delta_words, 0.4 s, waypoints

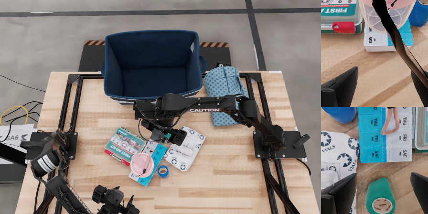R -6 910 295, -13 97 -19, -87 -2 50, 59. L -150 930 78, 33 72 61, 87 2 -50, 58. Camera 1015, -1 90 43, 100 1 0

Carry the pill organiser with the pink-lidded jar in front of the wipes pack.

R left 8 down 5 away 1 tipaway 1 ccw 1 tipright 1 close 1 L right 2 down 6 near 6 tipaway 0 close 1
